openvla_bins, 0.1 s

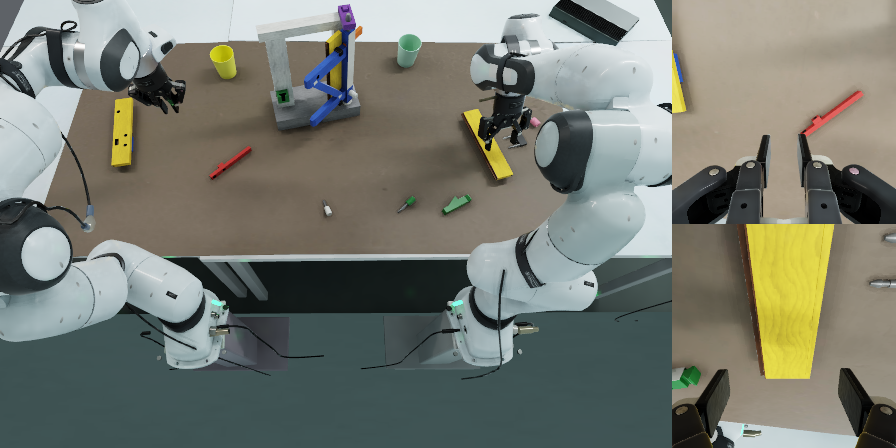R 476 -226 1133, 11 73 67, 96 -25 11, 78. L -425 -297 1002, -1 30 95, 100 -9 4, 25. Camera 1034, 0 -40 -92

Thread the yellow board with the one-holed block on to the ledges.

128 130 134 128 128 128 228 128 129 127 129 128 128 73
